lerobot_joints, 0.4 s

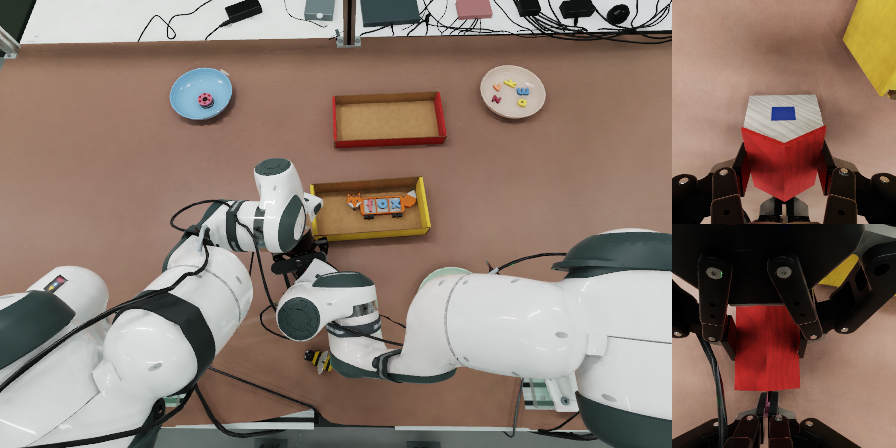R joints 97 37 -15 -109 -15 148 84, 128 108 29, 30 4 -95, 21 -98 2, 6. L joints 57 -38 -115 -137 -71 119 -21, 179 121 34, -35 -10 -93, 24 -97 1, 52. Camera -12 26 938, 33 2 -94, -1 -100 -2
{"right_j1.pos": 96.6, "right_j2.pos": 37.5, "right_j3.pos": -15.2, "right_j4.pos": -108.7, "right_j5.pos": -14.8, "right_j6.pos": 147.8, "right_j7.pos": 84.1, "right_grip.pos": 7, "left_j1.pos": 57.1, "left_j2.pos": -38.4, "left_j3.pos": -115.3, "left_j4.pos": -136.5, "left_j5.pos": -70.6, "left_j6.pos": 118.6, "left_j7.pos": -20.8, "left_grip.pos": 58}

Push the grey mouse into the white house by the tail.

{"right_j1.pos": 96.7, "right_j2.pos": 37.8, "right_j3.pos": -15.4, "right_j4.pos": -108.5, "right_j5.pos": -14.4, "right_j6.pos": 147.8, "right_j7.pos": 84.2, "right_grip.pos": 25, "left_j1.pos": 56.8, "left_j2.pos": -38.2, "left_j3.pos": -115.3, "left_j4.pos": -137.0, "left_j5.pos": -70.1, "left_j6.pos": 118.1, "left_j7.pos": -21.1, "left_grip.pos": 13}
